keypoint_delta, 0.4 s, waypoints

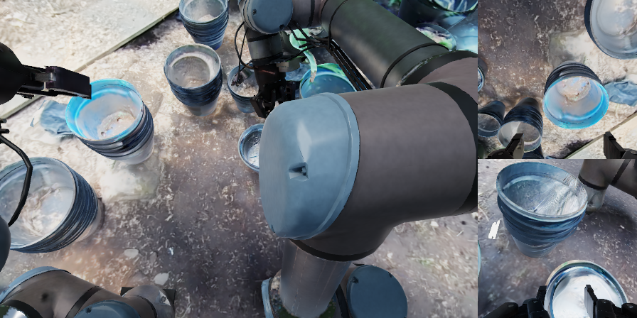R 94 628 369, 22 77 -59, -77 -23 -59, 45. L -292 347 263, 1 90 44, -100 -1 4, 87. Camera 789, -2 92 38, 100 2 0

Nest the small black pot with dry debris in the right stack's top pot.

R502468609468536567465543554
